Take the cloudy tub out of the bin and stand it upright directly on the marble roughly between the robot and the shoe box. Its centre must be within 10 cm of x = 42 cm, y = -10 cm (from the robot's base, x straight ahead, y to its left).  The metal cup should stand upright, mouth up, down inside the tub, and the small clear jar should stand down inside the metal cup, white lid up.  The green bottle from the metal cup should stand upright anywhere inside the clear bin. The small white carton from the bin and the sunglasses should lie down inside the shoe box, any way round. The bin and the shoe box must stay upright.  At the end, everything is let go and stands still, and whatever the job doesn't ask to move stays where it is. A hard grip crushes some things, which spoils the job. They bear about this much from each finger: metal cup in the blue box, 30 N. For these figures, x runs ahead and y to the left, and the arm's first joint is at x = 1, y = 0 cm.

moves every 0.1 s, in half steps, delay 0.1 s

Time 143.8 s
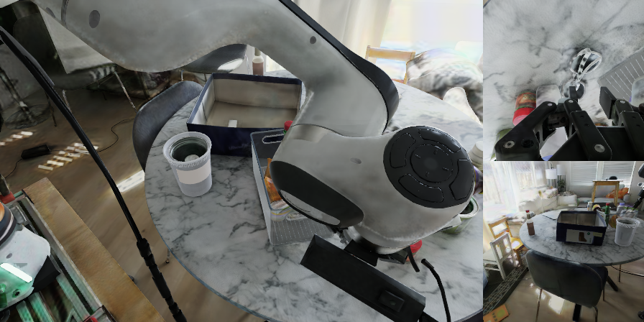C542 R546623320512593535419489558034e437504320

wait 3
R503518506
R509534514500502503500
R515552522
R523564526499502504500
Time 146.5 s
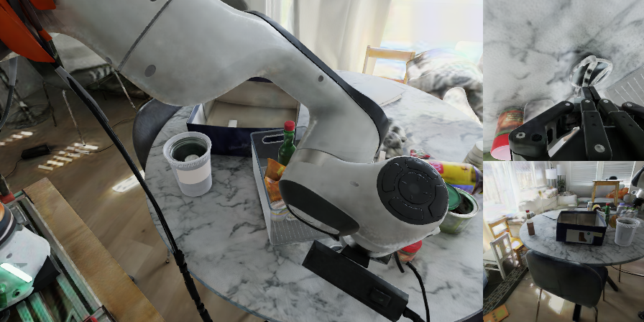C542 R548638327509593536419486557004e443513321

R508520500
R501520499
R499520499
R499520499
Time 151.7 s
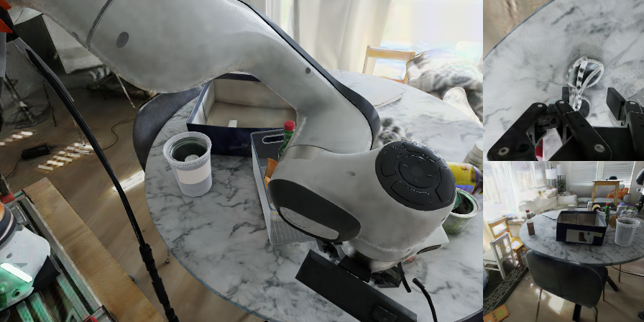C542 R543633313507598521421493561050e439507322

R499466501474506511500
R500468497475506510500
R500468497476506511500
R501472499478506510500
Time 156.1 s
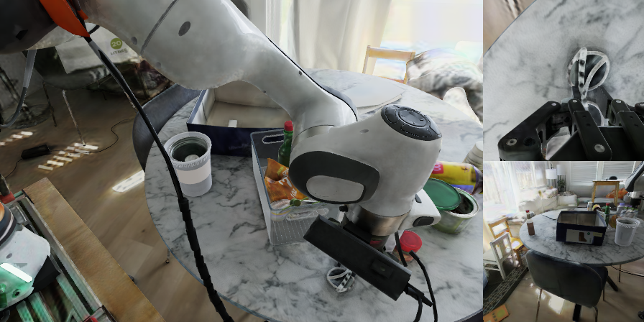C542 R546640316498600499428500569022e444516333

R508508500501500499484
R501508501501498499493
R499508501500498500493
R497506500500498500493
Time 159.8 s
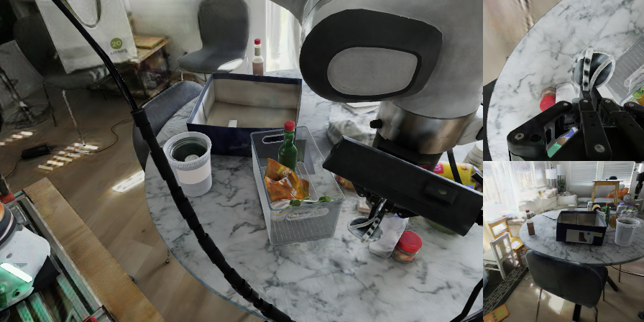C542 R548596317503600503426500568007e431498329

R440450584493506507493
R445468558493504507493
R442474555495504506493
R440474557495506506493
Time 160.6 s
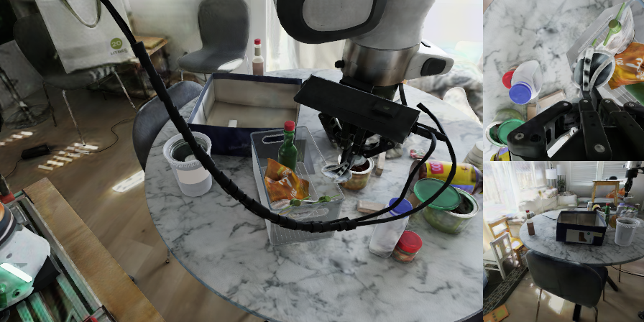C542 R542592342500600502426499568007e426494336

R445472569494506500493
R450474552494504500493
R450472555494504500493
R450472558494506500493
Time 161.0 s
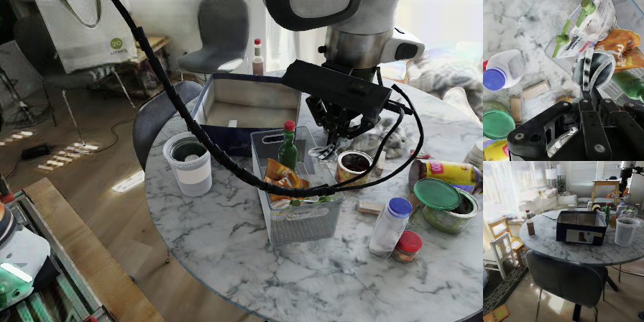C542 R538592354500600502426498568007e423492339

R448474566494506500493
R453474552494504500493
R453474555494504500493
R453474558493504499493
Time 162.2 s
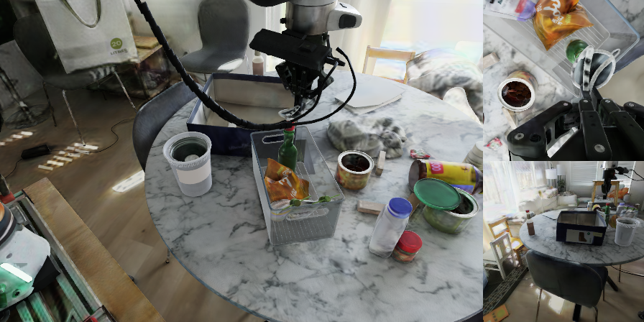C542 R528592389499600503426498568007e419492348

R465470565493506499493
R471472550493504499493
R471474552493504499493
R472478555492504500493
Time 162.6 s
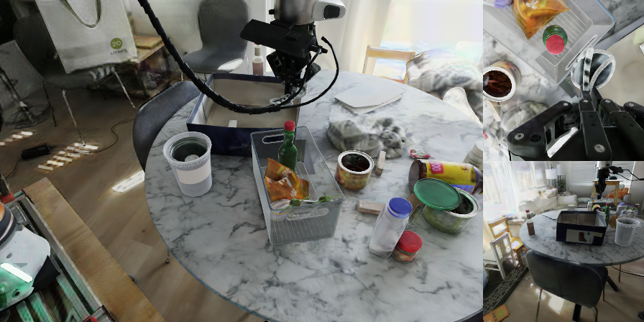C542 R524591400500600504426497568007e418492350

R471482565490506499493
R476482551489506501493
R476482554489504501493
R476482556490504502493
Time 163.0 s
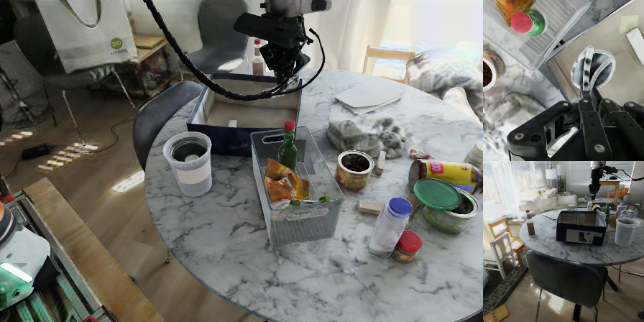C542 R520591412500600504427497568007e418493354

R473480565490504502493
R477480549489504501493
R479482553490506499493
R477484558490506499493
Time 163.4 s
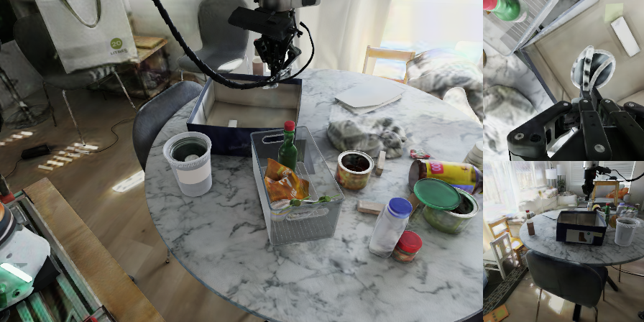C542 R517591423500600504426497568007e418496358

R475486566490506499493
R480484546489504501493
R482506541489504501493
R486526533489504501493
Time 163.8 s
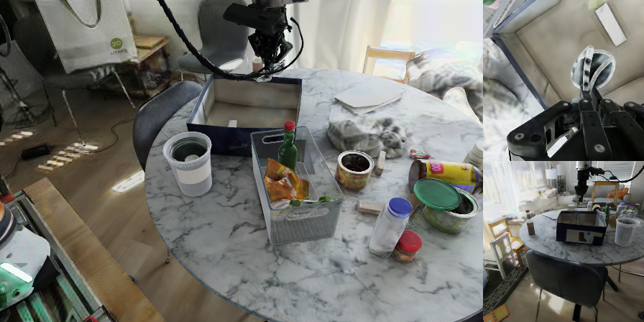C542 R514592434499600505427496568007e419500362

R491524522489504498493
R495542509489504498493
R499552501490504496493
R504538496491504495493
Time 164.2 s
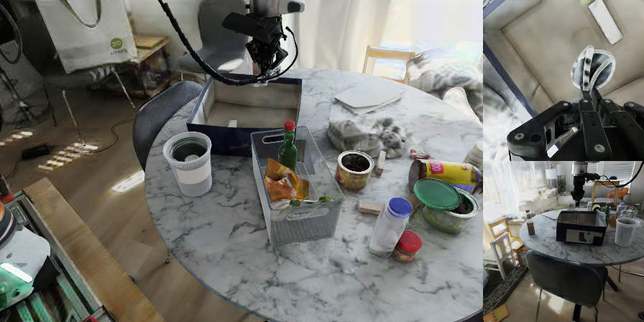C542 R512600439498600503426496568007e421504365

R504548493493504496493
R501554490494504495493
R498538490494504495493
R497548489493504496493
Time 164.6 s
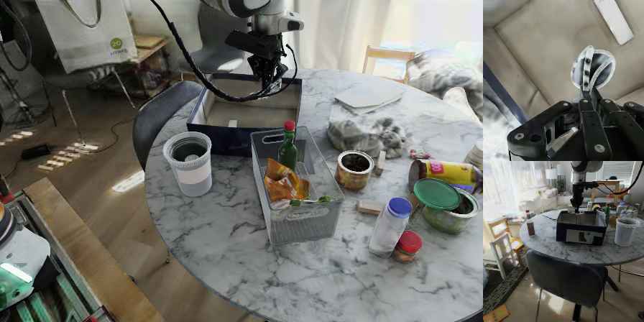C542 R513611440498600503427497568007e423508368

R495554487493504496493
R495538487493504496493
R497548489494504497493
R497550489494504497493
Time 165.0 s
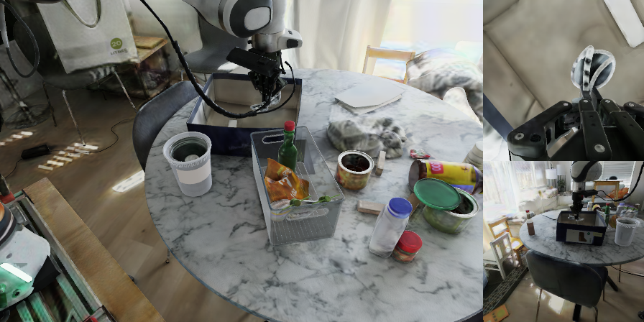C542 R512621440498600502427497568007e425512369

R497540489496504496493
R497538489496504496493
R497530489496504496493
R495520490494504497493
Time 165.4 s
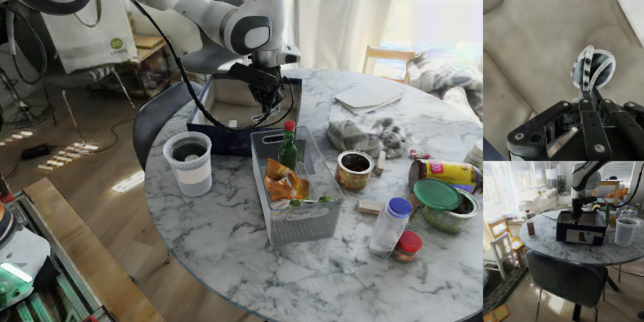C542 R512631439499600502427498568007e426516371

R497514492494504497493
R497508492494504497493
R500502492
R501494493
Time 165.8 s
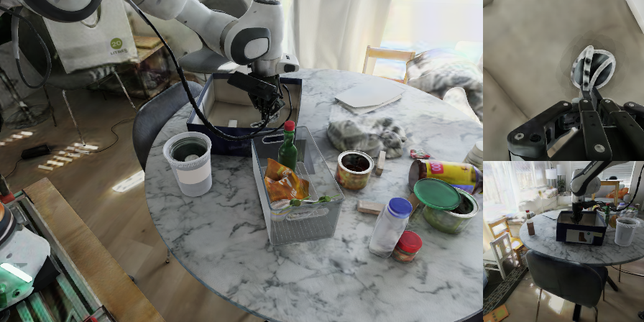C542 R512637439499600501427498568007e427519372

R501492493
R503494494
R503496494
R503498494
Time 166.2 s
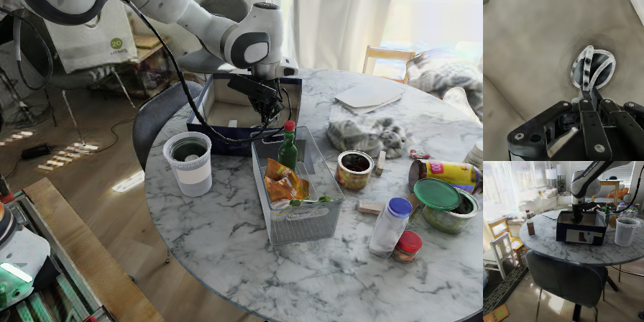C542 R512639439499600501427498569007e428520372

R503494494
R503488494
R503486494
R503486494
R503486494
R503486494
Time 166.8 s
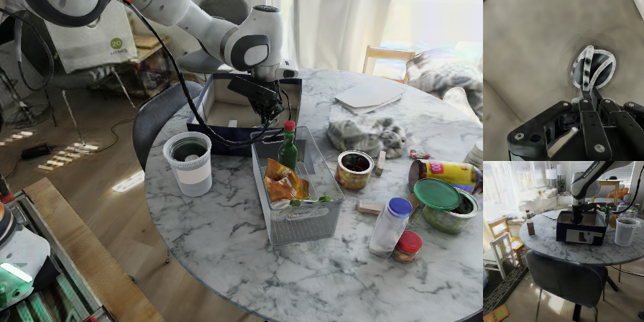C542 R512640439499600501427498569007e428521372

R503486494
R501486496
R500488497
R497490497
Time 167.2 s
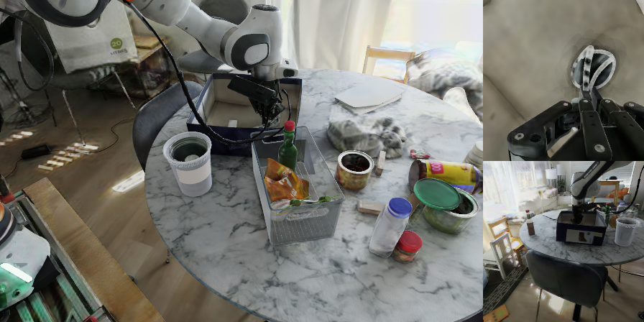C542 R513640438500600500428500570007e428521372

R494490497
R493492496
R493494496
R493496496
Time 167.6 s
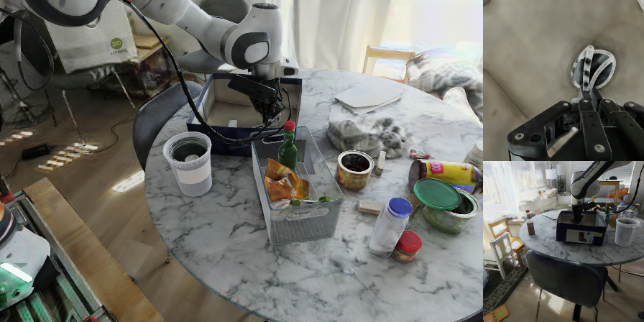C542 R513639439501600500428501570007e428521372

R493498496
R494500497
R494500497
R497502497
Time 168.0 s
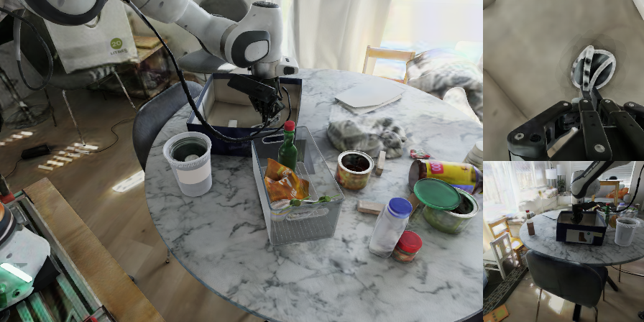C542 R512638438500600499428500570007e428520372

hold
hold
hold
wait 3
R501500501501500499523
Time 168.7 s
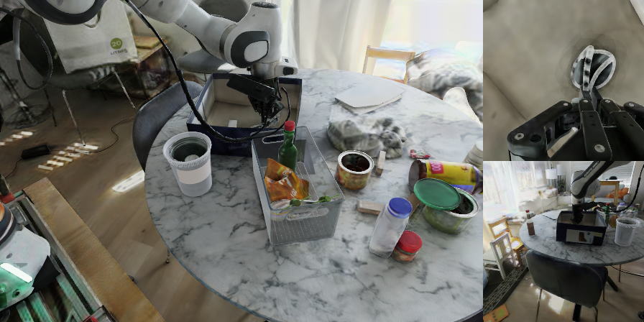C542 R512639438500600499428500570007e428520372

R501500501501500499523
R503500500501500499522
R501500501501500499512
hold
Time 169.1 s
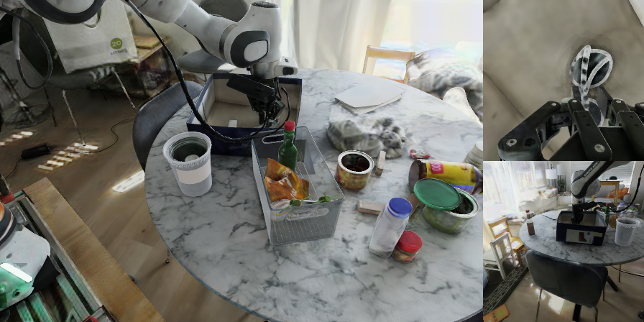C542 R512638438500600499428500570029e427520372

hold
hold
hold
hold
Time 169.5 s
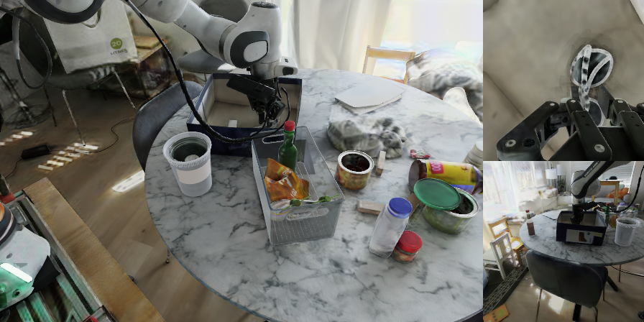C542 R512638438500600499428501570030e427519372

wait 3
R500482500
R500462500
R500438500
R497422497
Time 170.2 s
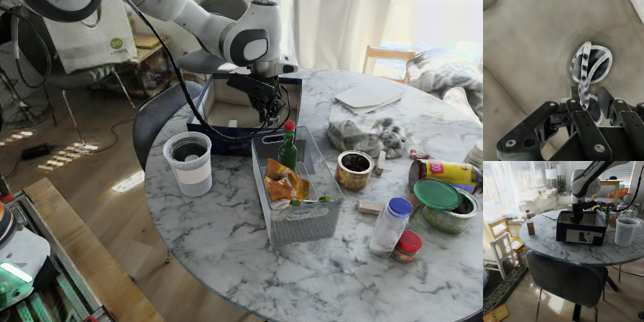C542 R513636439501600500428501570030e427518372

R493412493
R490410491
R490412491496498504500
R489414488496498504500
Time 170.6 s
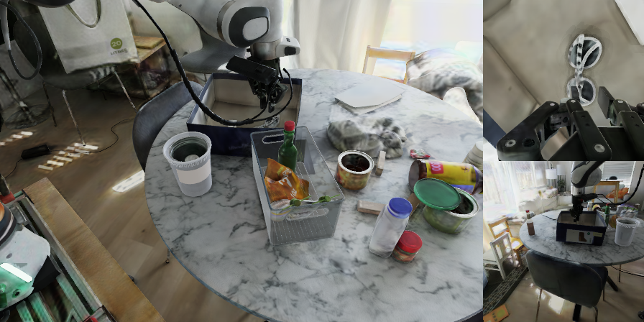C542 R513623440502600502428500570030e425513370

R491414489496498504540
R494412489494498503540
R495402490494500503540
R497394492494500503540
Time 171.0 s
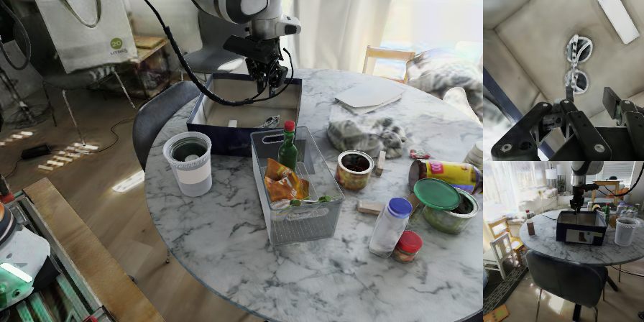C542 R512610439501600501428500569047e422507367

R500402494496500502536
R501414496496500502527
R501448496496500502517
R501476496496500502508
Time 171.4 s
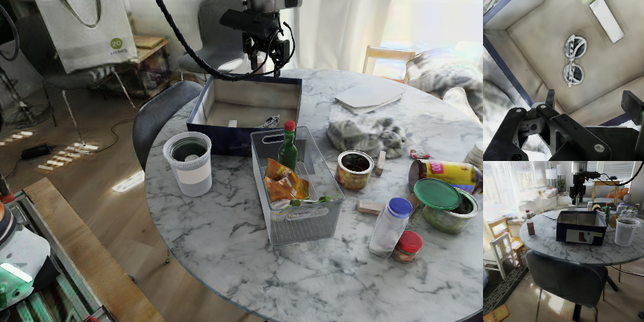C542 R512594439501600501428500569089e419502365

R504496496
R504504496
R504504496
R503504497
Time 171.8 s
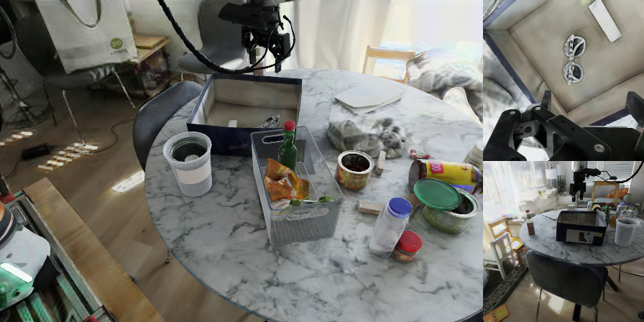C542 R511593439501600501428500569088e419501364

R506502500
R507502504
R509502505
R507504504
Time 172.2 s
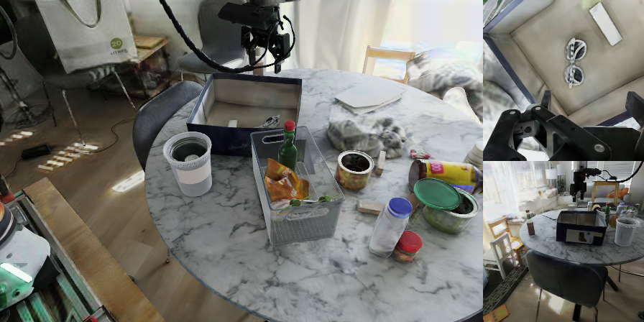C542 R511593438500600499428501569088e419502364

R506504503
hold
hold
hold
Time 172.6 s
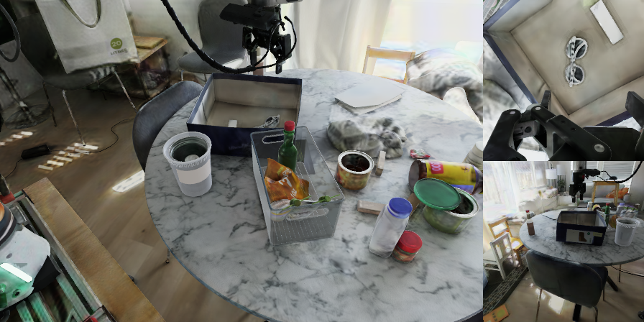C542 R512594439500600499428501569088e420503365

hold
hold
hold
R497498500
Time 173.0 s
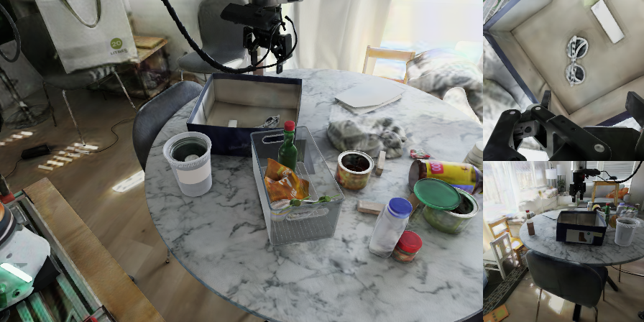C542 R513594438500600499428501569088e420503365

R497498500
R497498500
R497498500
R497498500
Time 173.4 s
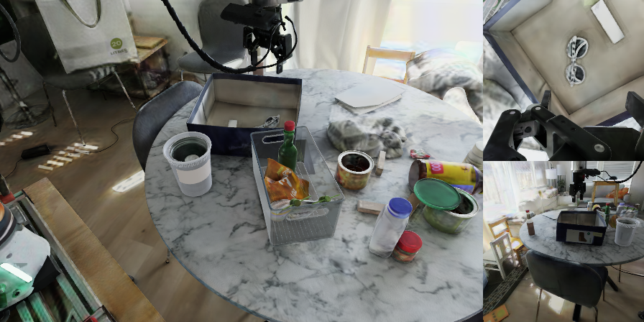C542 R513594438500600499428501569088e420503365

R497498500
R497498500
hold
hold
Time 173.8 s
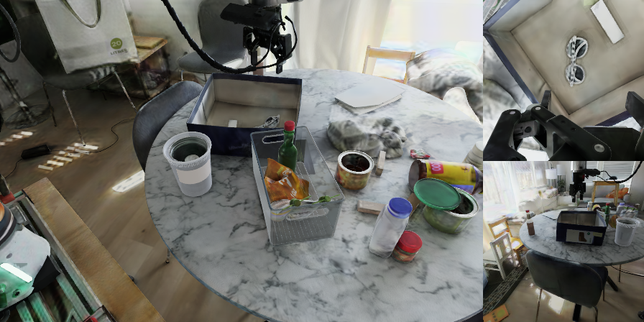C542 R512594439500600499428501569088e420503365

hold
hold
hold
hold
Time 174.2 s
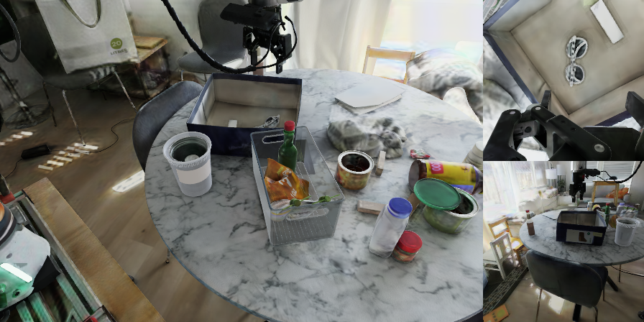C542 R512594439500600499428501569088e420503365

done
